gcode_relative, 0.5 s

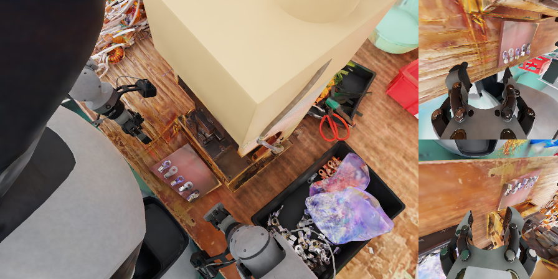R 214 -155 78, -1 47 -88, 0 88 47, 69. L 212 177 77, 17 -47 -87, -7 -88 47, 70. Camera 145 -192 954, 22 24 -95, 75 -67 0

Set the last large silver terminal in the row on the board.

M2
